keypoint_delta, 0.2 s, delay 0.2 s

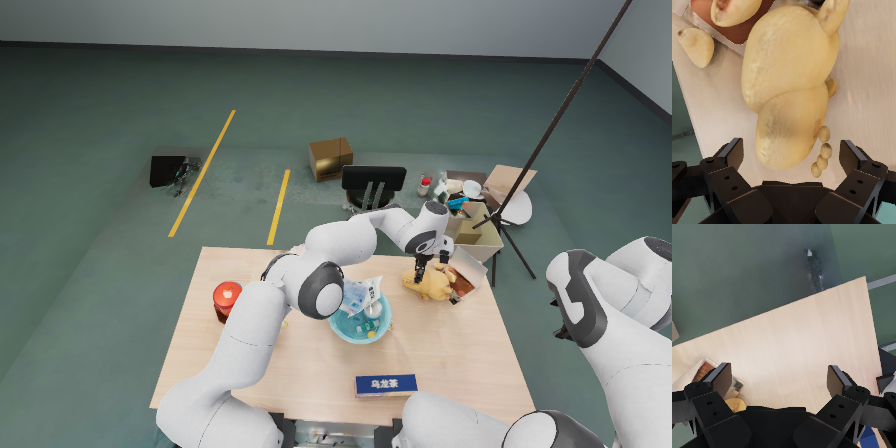R 602 754 291, 0 100 0, -36 0 -93, 85. L 328 969 552, 5 99 -10, -26 -8 -96, 85. Camera 1064, 2 78 63, 100 -2 0

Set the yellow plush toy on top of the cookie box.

R500500500 L507546496502500496500500506
